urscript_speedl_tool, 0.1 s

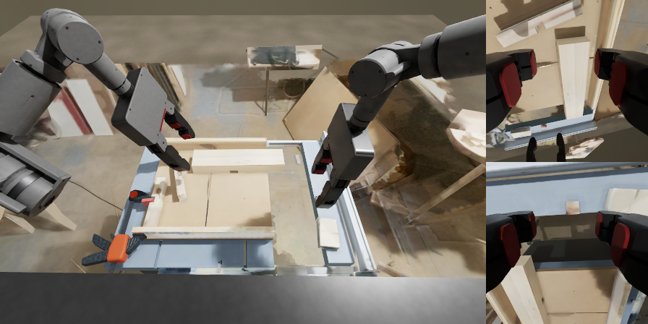R 259 660 421, -4 100 4, -8 3 -100, 106. L -198 599 528, 28 94 18, 8 -21 97, 106. Base. Camera 740, 0 78 62, 100 0 0

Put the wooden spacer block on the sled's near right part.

speedl(in_tool([-0.033, -0.046, -0.019, 0.11, -0.06, -0.02]), a=5) # right
rq_move(0) # right
speedl(in_tool([0.000, 0.000, 0.000, 0.00, 0.00, 0.00]), a=5) # left
rq_move(1) # left
set_base([0.000, 0.000, -0.01])
